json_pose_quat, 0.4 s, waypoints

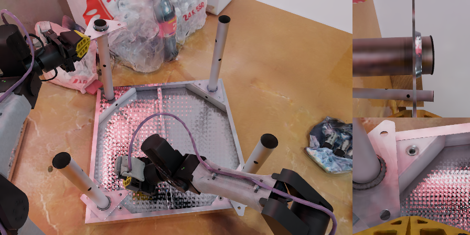R 216 140 121, -4 81 -58, 100 3 -3, 0. L 520 239 386, 73 -68 -9, 2 -11 99, 2. Camera -17 -5 831, 54 0 -84, 0 -100 0
{"right": {"position": [0.216, 0.140, 0.121], "rotation": [0.336, -0.625, -0.633, -0.310], "gripper": 0.000}, "left": {"position": [0.520, 0.239, 0.386], "rotation": [0.609, 0.687, 0.272, 0.290], "gripper": 0.002}}

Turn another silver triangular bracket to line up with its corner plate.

{"right": {"position": [0.216, 0.140, 0.122]}, "left": {"position": [0.520, 0.240, 0.380], "rotation": [0.592, 0.702, 0.285, 0.275], "gripper": 0.000}}
